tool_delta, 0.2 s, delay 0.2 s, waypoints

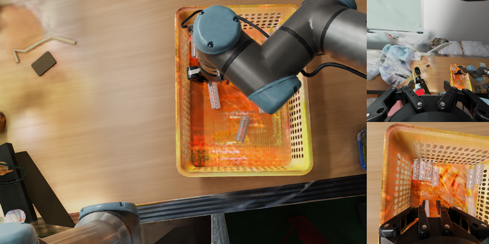R -44 862 230, -4 100 0, 100 4 9, 35. L -505 199 -36, -3 88 47, 99 -4 14, 88. Camera 906, -15 98 15, 99 15 0

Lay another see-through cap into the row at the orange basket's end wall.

R443489498505500492499
